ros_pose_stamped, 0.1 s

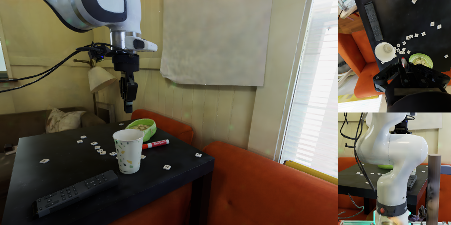R 485 -32 170, 0 -1 -100, 46 89 -1, 17. Camera 132 -439 301, 79 56 -26, 58 -81 4
pose: {position: {x: 0.4848, y: -0.0319, z: 0.1701}, orientation: {x: 0.237, y: 0.972, z: -0.004, w: 0.000}}
gripper: {position: 0.0174}

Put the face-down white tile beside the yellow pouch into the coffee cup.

pose: {position: {x: 0.4489, y: -0.0697, z: 0.1693}, orientation: {x: 0.198, y: 0.980, z: -0.002, w: -0.004}}
gripper: {position: 0.0001}
